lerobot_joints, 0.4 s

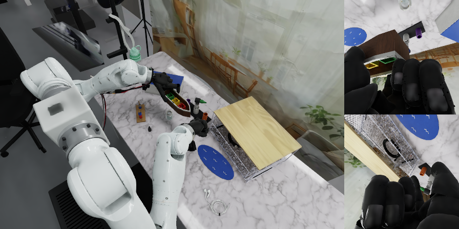R joints -90 -53 63 -130 -91 3 49, 418 -144 213, 21 18 -96, -97 -7 -22, 36, tips -3 -121 194, 16 -156 193, 11 -119 114, 15 -111 103, 21 -115 96. L joints 80 -56 -70 -124 56 9 -52, 438 99 249, -1 -44 -90, 100 0 -1, 57, tips -46 117 206, -36 184 204, -11 118 119, -7 114 105, 2 117 92. Camera 42 -428 964, 37 47 -80, 79 -61 0
{"right_j1.pos": -90.1, "right_j2.pos": -52.9, "right_j3.pos": 62.6, "right_j4.pos": -130.0, "right_j5.pos": -91.2, "right_j6.pos": 3.3, "right_j7.pos": 49.1, "right_grip.pos": 39, "right_thumb_x.pos": -3.1, "right_thumb_y.pos": -120.8, "right_thumb_z.pos": 194.0, "right_index_x.pos": 15.7, "right_index_y.pos": -156.4, "right_index_z.pos": 193.2, "right_middle_x.pos": 10.6, "right_middle_y.pos": -119.1, "right_middle_z.pos": 113.5, "right_ring_x.pos": 14.8, "right_ring_y.pos": -110.9, "right_ring_z.pos": 102.9, "right_little_x.pos": 20.8, "right_little_y.pos": -114.7, "right_little_z.pos": 96.1, "left_j1.pos": 79.8, "left_j2.pos": -56.2, "left_j3.pos": -70.1, "left_j4.pos": -124.3, "left_j5.pos": 56.0, "left_j6.pos": 8.5, "left_j7.pos": -51.8, "left_grip.pos": 62, "left_thumb_x.pos": -46.4, "left_thumb_y.pos": 116.6, "left_thumb_z.pos": 205.9, "left_index_x.pos": -35.8, "left_index_y.pos": 183.8, "left_index_z.pos": 203.8, "left_middle_x.pos": -11.2, "left_middle_y.pos": 118.0, "left_middle_z.pos": 118.9, "left_ring_x.pos": -7.2, "left_ring_y.pos": 114.4, "left_ring_z.pos": 105.2, "left_little_x.pos": 1.9, "left_little_y.pos": 117.2, "left_little_z.pos": 92.1}

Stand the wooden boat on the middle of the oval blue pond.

{"right_j1.pos": -70.2, "right_j2.pos": -61.9, "right_j3.pos": 63.7, "right_j4.pos": -131.3, "right_j5.pos": -70.7, "right_j6.pos": -5.1, "right_j7.pos": 74.9, "right_grip.pos": 43, "right_thumb_x.pos": -2.2, "right_thumb_y.pos": -121.5, "right_thumb_z.pos": 193.7, "right_index_x.pos": 15.8, "right_index_y.pos": -156.4, "right_index_z.pos": 193.2, "right_middle_x.pos": 10.6, "right_middle_y.pos": -119.1, "right_middle_z.pos": 113.5, "right_ring_x.pos": 14.7, "right_ring_y.pos": -111.0, "right_ring_z.pos": 102.8, "right_little_x.pos": 20.7, "right_little_y.pos": -114.7, "right_little_z.pos": 96.1, "left_j1.pos": 79.8, "left_j2.pos": -56.2, "left_j3.pos": -70.1, "left_j4.pos": -124.3, "left_j5.pos": 56.0, "left_j6.pos": 8.5, "left_j7.pos": -51.8, "left_grip.pos": 15, "left_thumb_x.pos": -46.6, "left_thumb_y.pos": 116.5, "left_thumb_z.pos": 205.9, "left_index_x.pos": -36.0, "left_index_y.pos": 184.1, "left_index_z.pos": 203.8, "left_middle_x.pos": -11.2, "left_middle_y.pos": 118.0, "left_middle_z.pos": 118.9, "left_ring_x.pos": -7.2, "left_ring_y.pos": 114.4, "left_ring_z.pos": 105.2, "left_little_x.pos": 1.9, "left_little_y.pos": 117.3, "left_little_z.pos": 92.0}
